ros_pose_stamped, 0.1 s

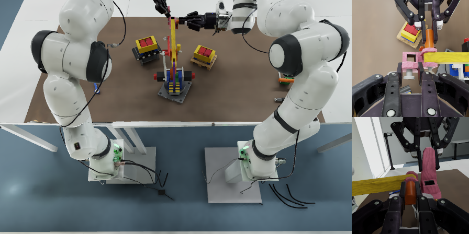R 537 0 299, -5 100 5, 99 5 -14, 17. L 571 66 317, -3 -48 -88, -100 -3 5, 27. Camera -294 6 982, 42 2 -91, 1 -100 -2
right_pose: {position: {x: 0.5373, y: -0.0004, z: 0.2995}, orientation: {x: -0.510, y: -0.464, z: -0.461, w: 0.558}}
right_gripper: {position: 0.0165}
left_pose: {position: {x: 0.5712, y: 0.0661, z: 0.3172}, orientation: {x: 0.700, y: -0.669, z: 0.161, w: 0.188}}
left_gripper: {position: 0.0268}

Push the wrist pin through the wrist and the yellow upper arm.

right_pose: {position: {x: 0.5317, y: -0.0045, z: 0.2997}, orientation: {x: -0.479, y: -0.508, z: -0.498, w: 0.514}}
right_gripper: {position: 0.0003}
left_pose: {position: {x: 0.5663, y: 0.0602, z: 0.3180}, orientation: {x: 0.696, y: -0.674, z: 0.160, w: 0.192}}
left_gripper: {position: 0.0000}
